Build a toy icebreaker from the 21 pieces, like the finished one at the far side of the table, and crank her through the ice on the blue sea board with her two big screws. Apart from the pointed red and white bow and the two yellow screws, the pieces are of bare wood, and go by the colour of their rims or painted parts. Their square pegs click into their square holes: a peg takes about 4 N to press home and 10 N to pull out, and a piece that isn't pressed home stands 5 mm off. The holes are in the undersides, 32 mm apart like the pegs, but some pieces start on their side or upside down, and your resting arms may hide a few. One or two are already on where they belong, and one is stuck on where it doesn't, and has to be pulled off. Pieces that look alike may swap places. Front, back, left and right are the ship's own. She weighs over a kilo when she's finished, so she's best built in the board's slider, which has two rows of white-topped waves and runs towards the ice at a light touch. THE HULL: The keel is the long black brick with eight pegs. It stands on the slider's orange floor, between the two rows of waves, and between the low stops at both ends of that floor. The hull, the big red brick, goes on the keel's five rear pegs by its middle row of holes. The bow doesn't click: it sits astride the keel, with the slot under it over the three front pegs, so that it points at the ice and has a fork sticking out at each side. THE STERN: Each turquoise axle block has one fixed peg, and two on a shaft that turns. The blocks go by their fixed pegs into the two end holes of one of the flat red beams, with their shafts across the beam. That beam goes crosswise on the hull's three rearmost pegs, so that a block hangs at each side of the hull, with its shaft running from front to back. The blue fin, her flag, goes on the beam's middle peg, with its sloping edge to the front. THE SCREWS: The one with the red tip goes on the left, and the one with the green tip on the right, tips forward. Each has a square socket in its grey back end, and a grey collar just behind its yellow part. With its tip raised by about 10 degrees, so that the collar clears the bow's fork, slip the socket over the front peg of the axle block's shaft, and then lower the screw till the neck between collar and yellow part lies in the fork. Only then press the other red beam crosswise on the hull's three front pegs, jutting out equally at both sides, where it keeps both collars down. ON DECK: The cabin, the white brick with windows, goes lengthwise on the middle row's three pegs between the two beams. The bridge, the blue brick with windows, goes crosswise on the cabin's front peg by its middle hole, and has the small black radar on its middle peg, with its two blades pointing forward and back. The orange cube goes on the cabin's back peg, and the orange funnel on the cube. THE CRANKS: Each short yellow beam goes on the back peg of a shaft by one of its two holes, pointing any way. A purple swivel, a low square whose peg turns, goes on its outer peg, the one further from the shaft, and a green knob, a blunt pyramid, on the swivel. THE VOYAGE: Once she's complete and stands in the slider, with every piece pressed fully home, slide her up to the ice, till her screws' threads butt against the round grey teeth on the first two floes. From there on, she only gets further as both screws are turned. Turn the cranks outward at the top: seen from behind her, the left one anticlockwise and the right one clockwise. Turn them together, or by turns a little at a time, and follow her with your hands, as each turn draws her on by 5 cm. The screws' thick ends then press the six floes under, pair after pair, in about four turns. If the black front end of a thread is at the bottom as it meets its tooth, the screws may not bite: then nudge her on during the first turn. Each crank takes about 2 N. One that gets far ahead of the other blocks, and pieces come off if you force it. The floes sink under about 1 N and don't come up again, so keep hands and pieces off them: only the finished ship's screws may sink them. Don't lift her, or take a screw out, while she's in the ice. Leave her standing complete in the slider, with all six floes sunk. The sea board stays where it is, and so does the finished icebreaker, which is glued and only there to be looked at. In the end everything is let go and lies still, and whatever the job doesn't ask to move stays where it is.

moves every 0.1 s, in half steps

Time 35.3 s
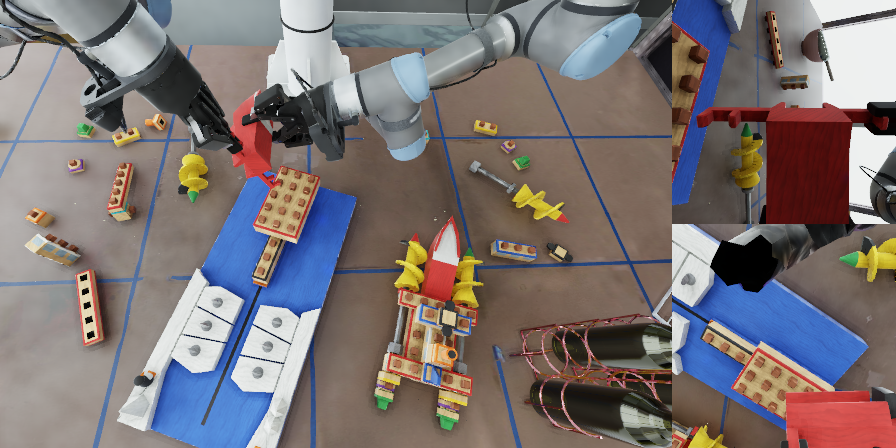C565 R463605333538592501472510596011 L463618353409541496460409499056

L500498500500500502460
L500498500500500502460
R500500500500500500539
R498500500500500500539
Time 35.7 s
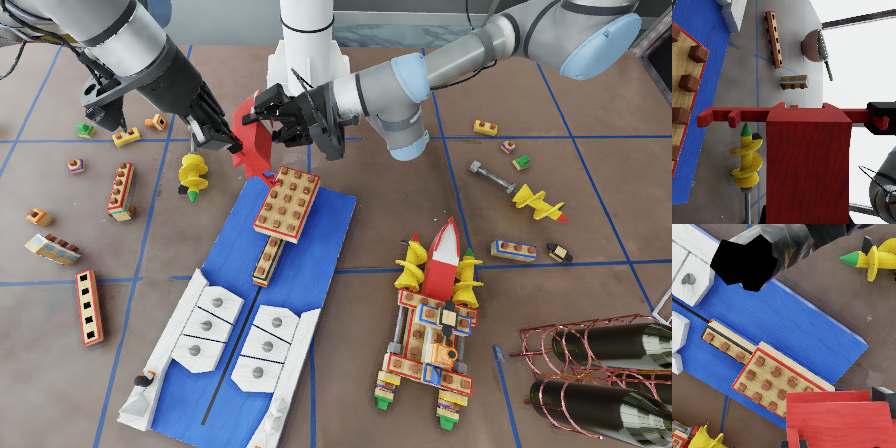C565 R463604333538592501472510595011 L463618353408540497460408499056

R492484500500500500539
R484468499500500500539
R468440499500494502531
R456416498500490502516
